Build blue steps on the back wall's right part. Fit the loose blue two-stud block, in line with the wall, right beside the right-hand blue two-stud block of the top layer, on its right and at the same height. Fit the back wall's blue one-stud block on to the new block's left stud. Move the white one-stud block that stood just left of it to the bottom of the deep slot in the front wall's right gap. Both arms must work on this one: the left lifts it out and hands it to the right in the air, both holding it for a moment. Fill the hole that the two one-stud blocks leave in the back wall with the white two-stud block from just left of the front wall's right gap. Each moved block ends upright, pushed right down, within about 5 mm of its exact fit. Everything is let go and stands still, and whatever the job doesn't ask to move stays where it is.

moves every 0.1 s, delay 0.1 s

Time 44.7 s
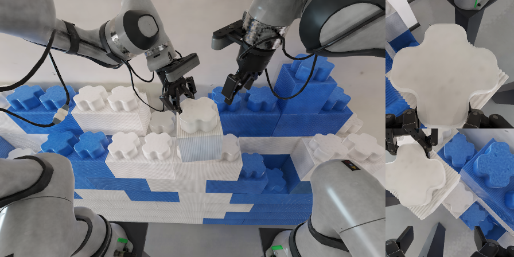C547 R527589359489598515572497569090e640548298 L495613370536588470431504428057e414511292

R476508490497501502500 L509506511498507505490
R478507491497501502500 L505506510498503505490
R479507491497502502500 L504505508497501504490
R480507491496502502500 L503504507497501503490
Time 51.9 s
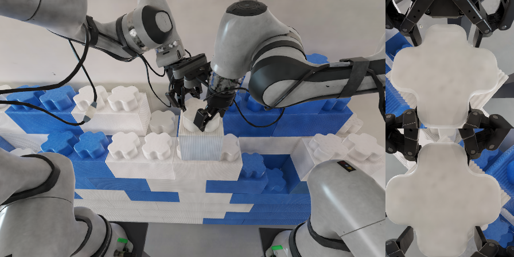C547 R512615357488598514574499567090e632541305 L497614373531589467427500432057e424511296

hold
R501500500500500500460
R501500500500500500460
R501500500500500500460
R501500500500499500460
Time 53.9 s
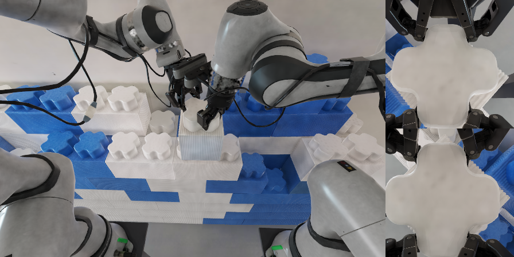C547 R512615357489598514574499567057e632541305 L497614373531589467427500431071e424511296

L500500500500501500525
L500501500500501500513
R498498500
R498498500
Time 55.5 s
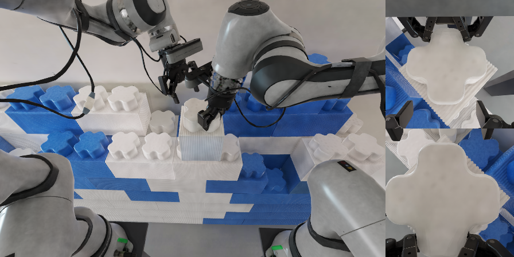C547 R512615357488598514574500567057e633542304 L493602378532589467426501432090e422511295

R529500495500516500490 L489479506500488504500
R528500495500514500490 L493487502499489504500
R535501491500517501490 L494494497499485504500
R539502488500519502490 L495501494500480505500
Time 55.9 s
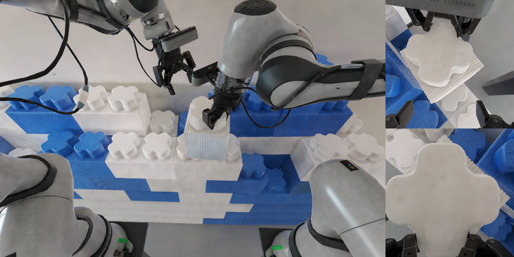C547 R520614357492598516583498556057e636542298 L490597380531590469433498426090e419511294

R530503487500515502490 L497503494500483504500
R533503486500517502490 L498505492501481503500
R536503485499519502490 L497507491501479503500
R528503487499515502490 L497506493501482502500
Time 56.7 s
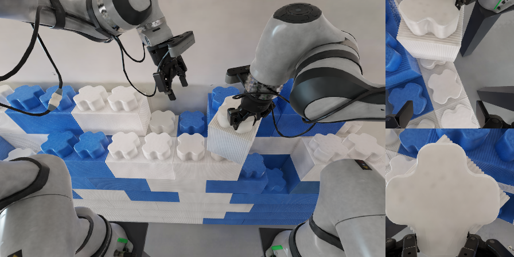C547 R541614354498598521598497521057e645549278 L487601378531593480463493407090e411511287

R533503488498519503490 L496506492501478503500
R539503489498523502490 L494508493501474504500
R543503490498524503490e508520455 L494509492501473505500
R544504491499525503490e506520456 L494509491502473505500
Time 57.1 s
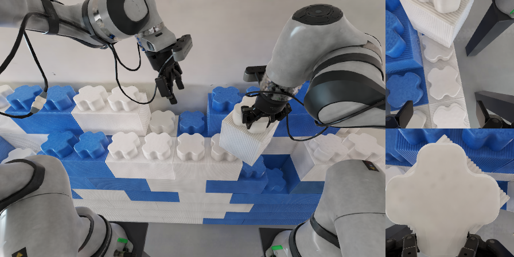C547 R553614353503598521600498498057e647553267 L485603376530595487484492402090e407511283

R543504493499525503490 L493509491502473505500
R542504497499525503490 L493509491502472504500
R542504500500525502490 L493510491502472504500
R543504504500525501490 L492510492502472504500
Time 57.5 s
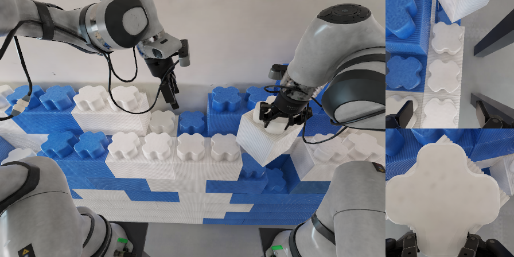C547 R568614353506598520596500471057e647557255 L484606374525597495510492401090e406512278

R543505507500525500490 L492510492502472504500
R543506509500524500490 L492509493502472504500
R544506510499524501490e492496484 L492509493502472504500
R542511511499523501490e493494489 L492509493502472505500
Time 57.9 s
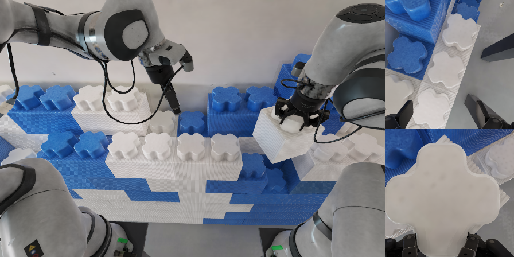C547 R581614355512597519584500447057e645558247 L481609372520598501536494407090e406512273

R540516512499521500490 L492510493502472505500
R532528511498517500490 L492509493502473505500
R526538510498513500490 L492509494502474504500
R516534509498508500490 L493506496502480502500
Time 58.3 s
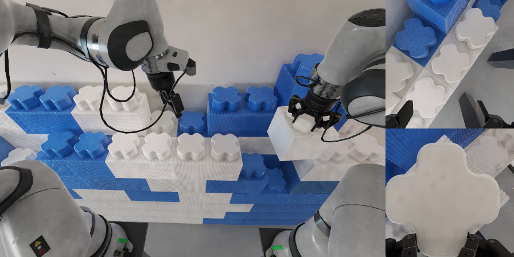C547 R593620358514597517572502431057e645559244 L479612369512599506559498419090e407512270

R509540507498504499490 L495503498503487501500
R506544506 L497501500503492499500
R505550505 L498500501502495499500
R505555504e497486512 L499500501502496499500
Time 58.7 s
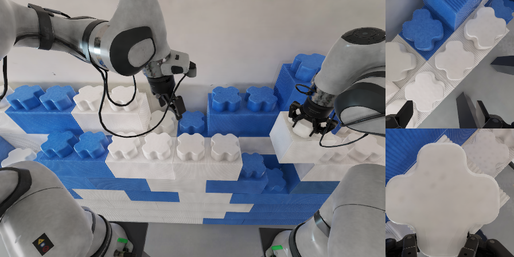C547 R595630360515598516569502428057e645559245 L478613369510599507566499425090e408512268

R505556503e499487514 L499500501502497499500
R504553502 L499500500502498499500
R501541502
R500535502
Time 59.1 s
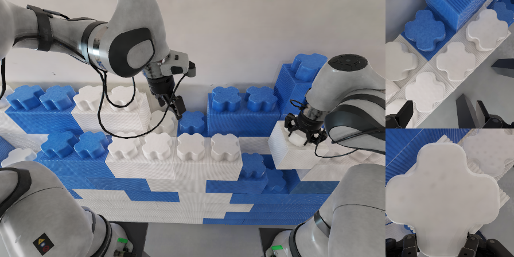C547 R597645361514598516569502428057e646559247 L478613369510599509568500426090e408512267

R501530502
R502528502
R503526501
R504523500
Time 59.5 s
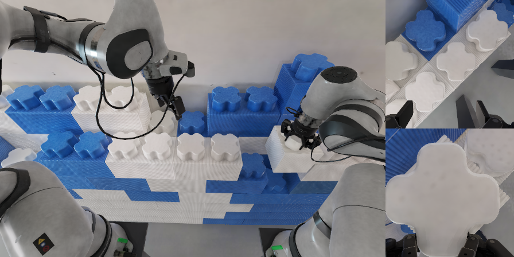C547 R597652362514598516569502428057e647559250 L478613369511599510568500427090e407512267

R505519500
R505517501
R505516501
R505516502
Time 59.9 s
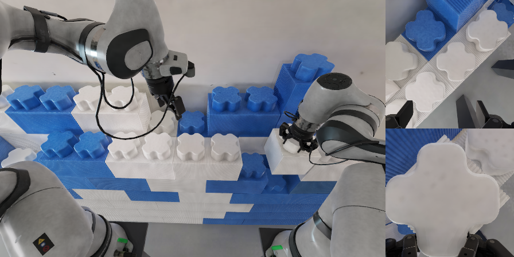C547 R597655362514598516569502428057e648559252 L478613369511599510568500426090e407512267

R505516502
R506513501
R506510501
R506507500
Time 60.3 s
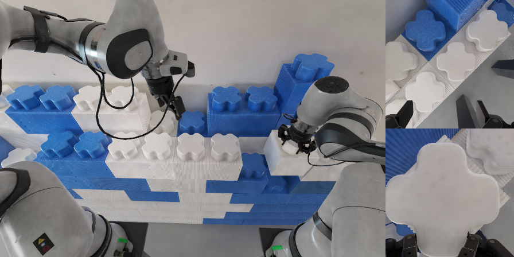C547 R597658362514598516569502428057e648559253 L478613369511599510568500426090e407512267

R506506500
R505506500
R505506500
R505506500
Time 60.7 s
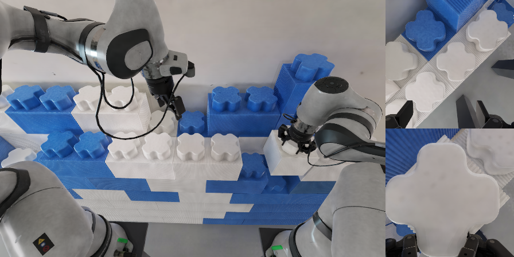C547 R597658363514598516569502428057e648558254 L478613369511599510568500426090e407512267

R505504499
R504503499
R502501500
hold
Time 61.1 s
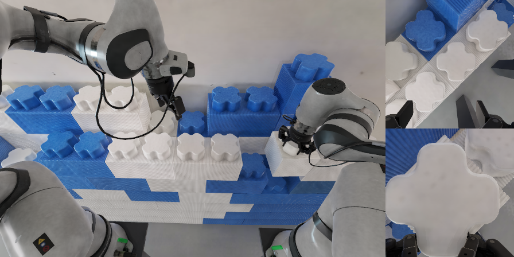C547 R599660362516598515570499428057e647555256 L478613369511599510568500426090e407512267

hold
R498499500
R498499500
R498499500
R498499500
R498499500
R498499500
R498499500
R498499500
R498499500 L501499501
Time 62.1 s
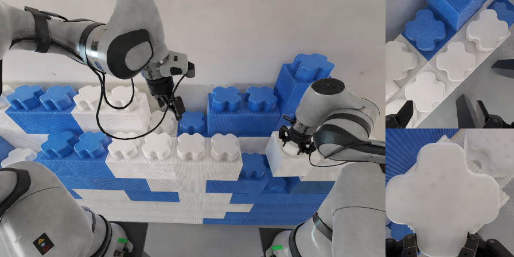C547 R599659363517598515569499428057e647554256 L478613369510599509568500426090e407512267

L501498501
hold
R501500498
R501501498
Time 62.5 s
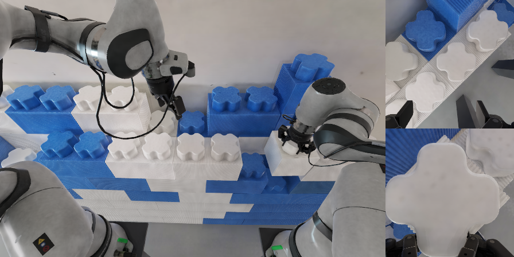C547 R598659363515598515569500428057e647555256 L478613369510599510568500426090e407512267

R502501497
R502501498
R502500498
hold
hold
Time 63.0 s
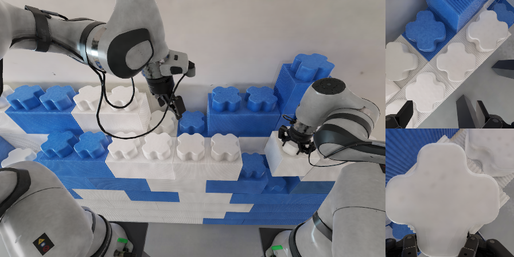C547 R598659363516598515569500428057e647555256 L478613369510599510568500426090e408512267

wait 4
R500506500 L511510498
R501512500 L522520496
R503517501 L533529495
R502515503 L530526495
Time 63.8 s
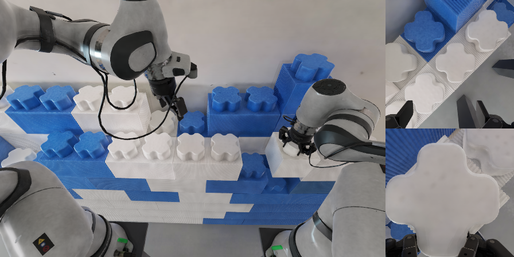C547 R599661361516598514569499427057e647556255 L481615369509599510567501426090e410512269

R501515505 L533530494
R501516508 L534530494499498498500
R502518509 L539531493499498497500
R501515509 L532524493498498497500
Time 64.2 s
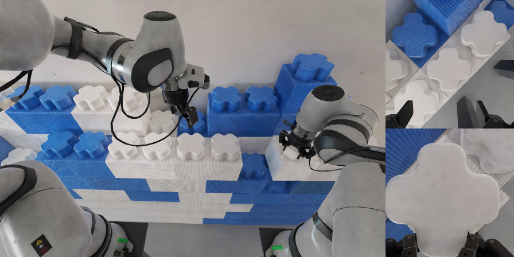C547 R600666361515598513569499428057e648557256 L490624368508599511566503425090e416510275

R501513509 L533525493498498497500
R501512510 L535525494498497497500
R501512510 L540527494499497496500
R501510509 L533521495499497497500
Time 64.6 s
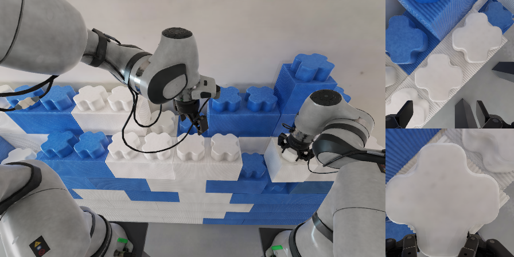C547 R600670361515598513570499429057e649558258 L499632366508599511566503425090e423510282

R501510509 L534524495498497497500
R501510509 L535525496498497497500
R501512509 L539528495499497497500
R501510509 L532522496499497497500
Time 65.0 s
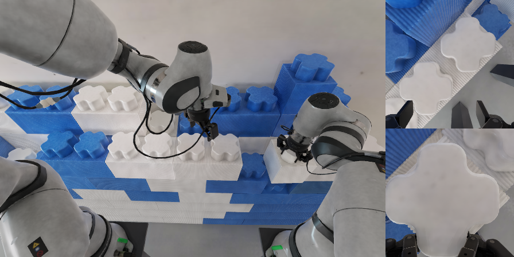C547 R600672361515598513570499429057e650559260 L507639365508599510566502425090e431510288

R501514509 L532526496499498497500
R501518509 L532528497499498497500
R501520509 L531528498499497497500
R501529509 L527535499499497498500
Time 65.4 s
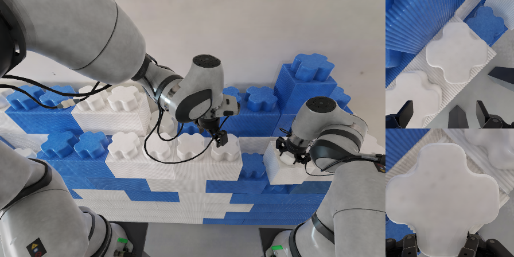C547 R600677361515598513570499429057e651561262 L516647364509599510566502425090e439513294

R501536510 L523541501499497498500
R501531509 L516532503499497498500
R501535509 L511535505
R501538510 L509537506
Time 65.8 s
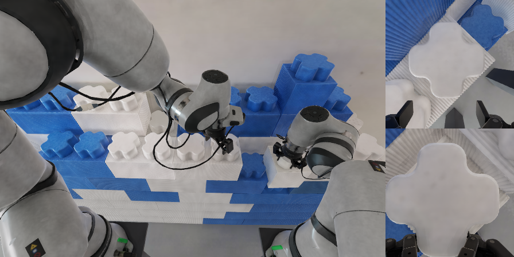C547 R600687361515598513570499429057e653566267 L521660363509599509567500425090e448517302

R501530510 L507527505
R501531509 L506532505
R502530510 L506533506
R503525509 L506527506
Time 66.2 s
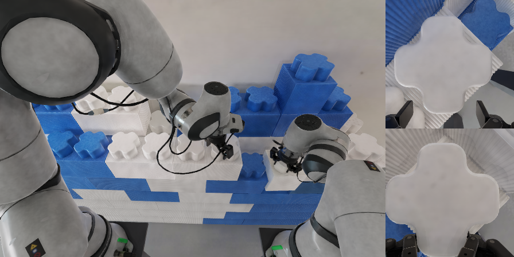C547 R599695361515598513570499429057e655571271 L522669364509599508567500426090e454521307

R502526508 L504517505
R502525508 L503507505
R503525506 L502499505
R503525505 L501494504
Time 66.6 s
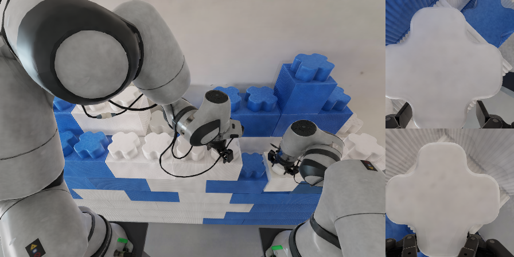C547 R599702363515598514570500428057e656577274 L523675364509599507567499426090e458524311

R503522503 L500494503
R503518503 L499494502
R503515503 L498495502
R504512503 L497495501
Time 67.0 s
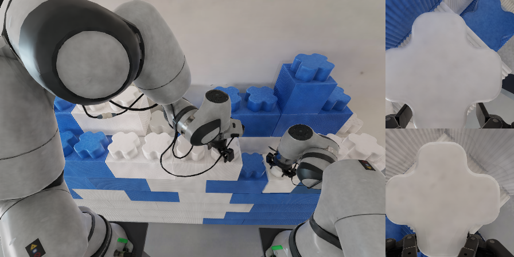C547 R599707363515598514570500428057e657581276 L524674365510599508568499427090e458524311

R504511503 L497496500
R504511503 L497496498
R504511503 L498497497
R504509503 L497497497
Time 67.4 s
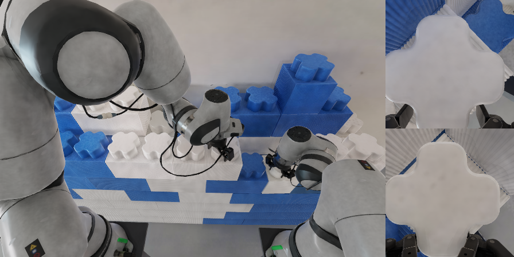C547 R599710363515598513570500428057e657583277 L524674366510599509568499427090e458524310

R504507503 L497497497
R504505503 L497497498
R504503503 L498498499
R504502503
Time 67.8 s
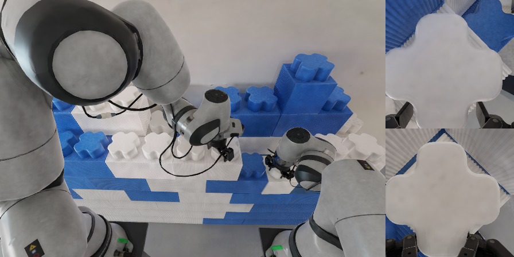C547 R599711363515598514570500428057e657583277 L523673365510599509568499427090e457523310

R504502502
R503502501
R503501500
R503501500
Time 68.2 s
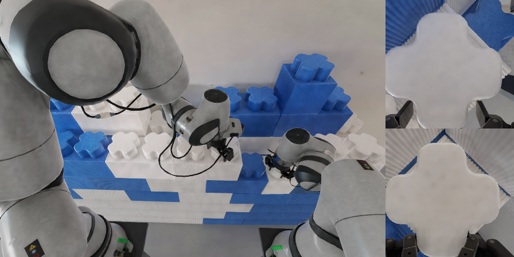C547 R599711363515598514570500428057e657583278 L523673365511599509568499427090e457523310

R502501500
R502501500
R502501500
R502501500
R503501500
R503501500
R503501500
R503501500
R503501500500500500534 L500501501500501500460
R502501500500500500534 L500501501500501500460
R502501500500500500534 L500501501500500500460
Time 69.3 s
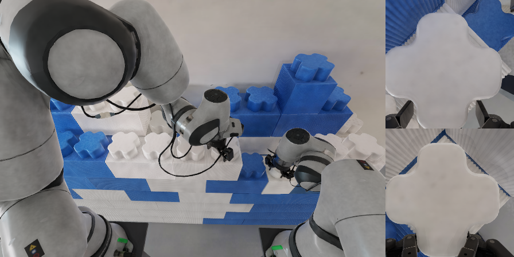C547 R599711364515598515570500428064e657583278 L523673365510599509568500427072e457523310

R503501500500500500526 L500501501500500500460
R505499500500500499513 L500501501500500500460
R506497499 L500501500500500500460
R505496498 L500501500500500500460
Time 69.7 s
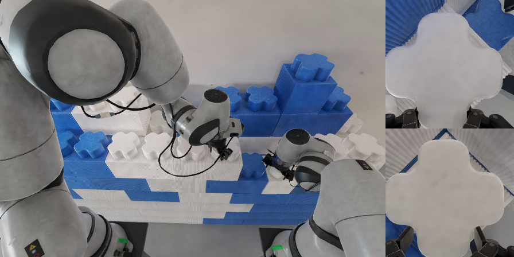C547 R599712364514598515569501428090e657583279 L523673365511599509568500427057e457523310

R504496498
R503496498
R501497498
R500497498
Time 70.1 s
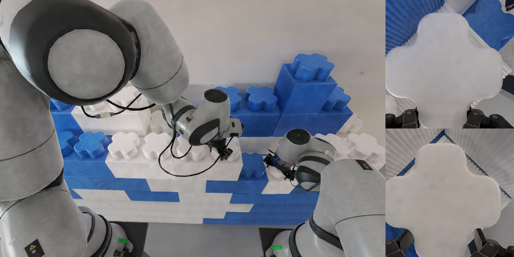C547 R600712364515598515570500428090e657582279 L523673365511599509568500427057e457523310

R498497498
R498497498
R496485496 L500495500
R496472494 L499489500
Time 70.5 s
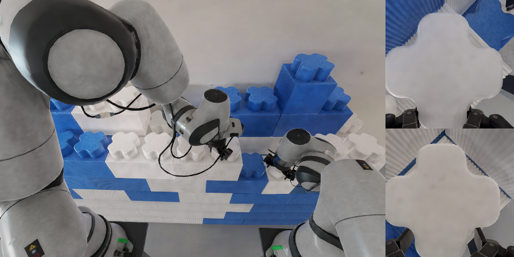C547 R600711364515598515570500429090e656581278 L523673365511599509568500427057e457523309

R495461492 L499474500
R496456488 L499460500
R499451486497501499500 L499444500
R501449487496500499500 L499433499
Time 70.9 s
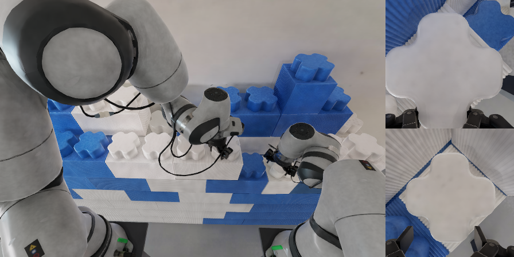C547 R597699364514597517569503428090e655574274 L523669366510599509568500427057e454521307

R503445489496498499500 L500420495
R504443491496497499500 L501413491
R505442492496497500500 L502408488
R505460493496497500500 L501430488
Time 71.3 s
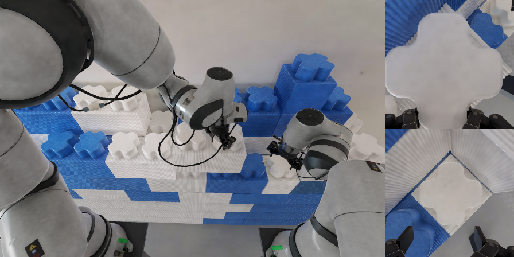C547 R596682363514598516570502428090e652564267 L524649366510599510568501427057e445515299

R505460494497497500500 L501431486
R503458496496497501500 L500430487
R502448498497497502500 L501422487
R503441501497497502500 L497414489
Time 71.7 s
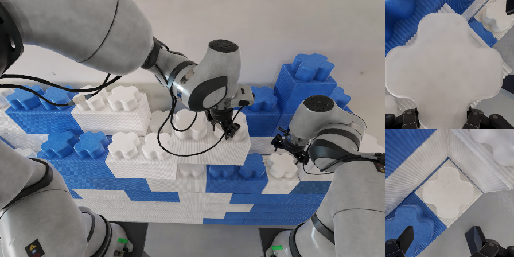C547 R597669361515598514571500430090e648557260 L524631364509599511567502426057e436511290

R504439501498497503500 L491411489
R503456501498498503500 L483421489
R502474502499498503500 L477432489497500498490
R499488502499499504500 L475442488497501498490
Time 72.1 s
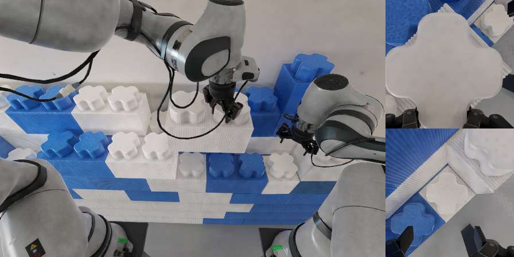C547 R598655361516598513572497430090e645553254 L520610365508599512569503428057e427510282

R497494502499499505500 L481458488497502498490
R497494503499499505500 L482460488496502498490
R498494504500499505500 L481458489496503498490
R499493506500499504500 L477453489496503498490
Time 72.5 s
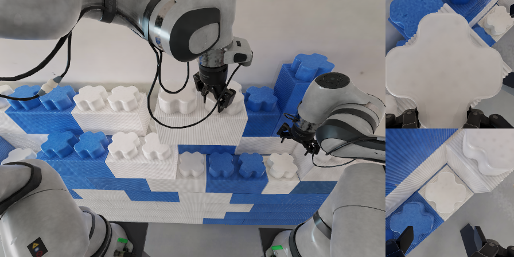C547 R598655360515598512572497431090e645553252 L512599365507599512570504428057e420510276

R500493506501499504500 L483457489497503497490
R500495505 L481455491497503496490
R500497503 L479455493497503496490
L477455495496503497490
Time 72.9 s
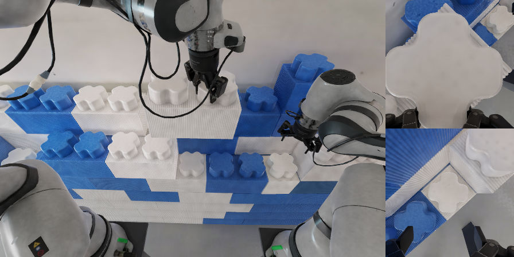C547 R598653361512598513573500431090e646555251 L506591366507599513570504428057e417510273

L476458505496503496490
R499502499 L477462514497503496490
R500502499 L482469516497504495490
R500502499 L485477522497504495490
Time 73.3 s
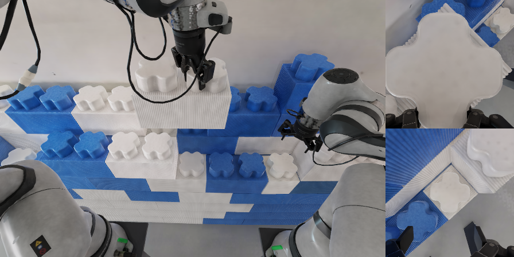C547 R598653361511599513573501431090e646557251 L497582372508599512570503429057e414511272

R500502499 L488482526497504496490
R500502499 L490486531496504496490
R500502499 L497488525496504496490
R500502499 L500490529496503496490
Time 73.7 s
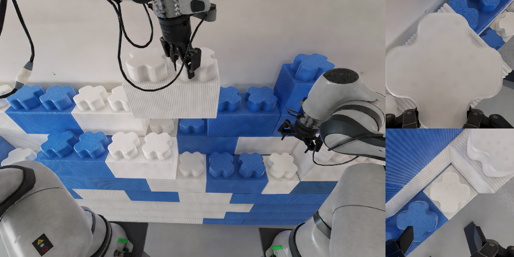C547 R598653361511599513573501431090e646557251 L490580382510599513570502428057e415510274

R500502499e501501503 L501491532496503496490
R500502499e502501503 L499490538496504495490
L502490531496504495490
L502495533497504495490
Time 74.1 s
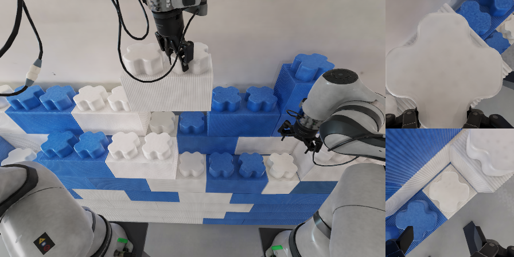C547 R598654361511599512573500431090e646557251 L486580392511599512570501428057e418510279

L503500532497504495490
L504502531497504495490
R501500502 L507508525498503495490
R501500502 L511511517498503495490
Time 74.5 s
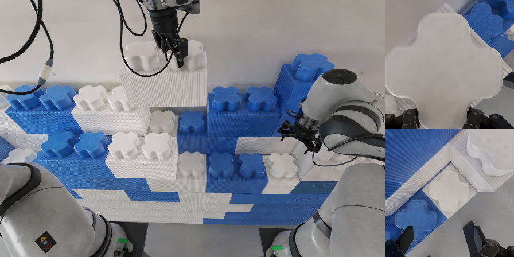C547 R597654361511599512573500432090e647557251 L482583401511599511570500428057e421510285

R502500502 L514512510499503495490
R502500502 L515510505499504495490
R502500502 L513509502498504495490
R502499502 L511510501498503495490
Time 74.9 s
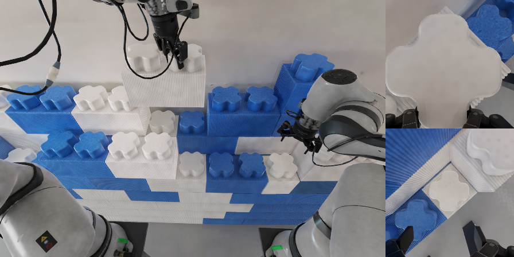C547 R597654361511599512573500432090e647557251 L483587404511599511570500428057e424510288

R501499502 L511511500498503495490
L510513499498503495490
L509514498497503495490
L508514498497502495490
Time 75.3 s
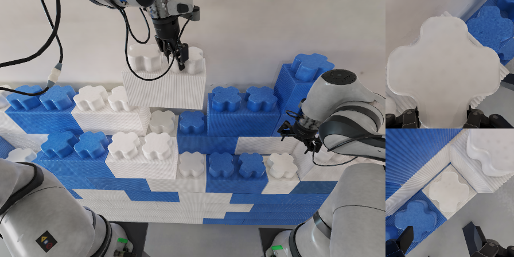C547 R598654361512599513573500432090e647557251 L483589405512599512569501427057e424510289

L507512497496502495490
L506511496496502495490
L506509496496502496490
L505509495496501496490
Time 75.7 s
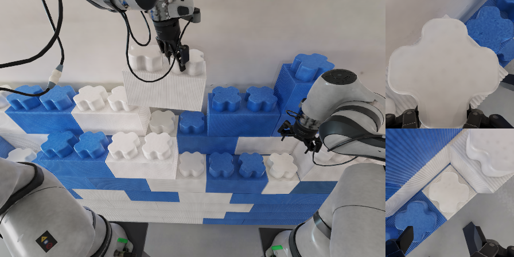C547 R598654361512598513573500431090e647557251 L484590406513598513568501427057e424510289

L505508495496501496490
L505508495496501496490
L504508496496501496490
L503506496497500497490
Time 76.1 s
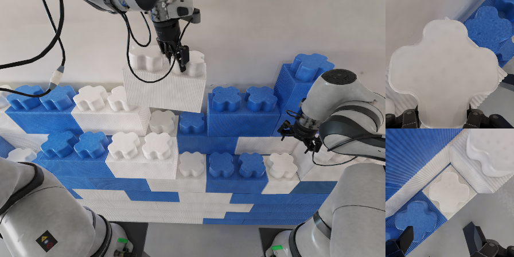C547 R598654361512598513573500431090e647557251 L485590406515598511567498426057e425510289

L502505496497499498490
L502504496
L501503496
L500502496
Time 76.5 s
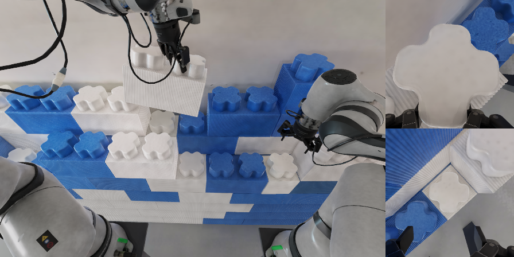C547 R598654361512598513573500431090e647557251 L485591406516598510567497426057e425510290

L500502496
L500502496
L500502496
L500502496
L500502496
L500502496
L500502496
L500502496
L500493497
L500484497
L501477498501498497490
L502470498504498494490
L503466498508497490490
L504463497513497486490
